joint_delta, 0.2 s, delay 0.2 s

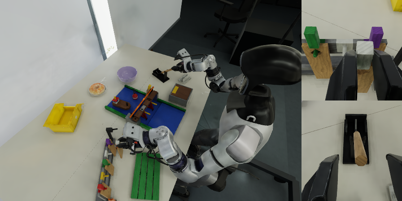R joints -39 -31 -23 -18 91 80 -78, 359 -261 152, 79 -30 -53, -34 -94 1, 42. L joints -36 30 22 -24 -80 72 75, 360 279 166, 82 41 -41, 46 -89 2, 13. Camera 143 435 701, 31 -56 -77, -88 -48 0

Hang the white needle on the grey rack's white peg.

R500500500500500500500499 L518524491541571466415487
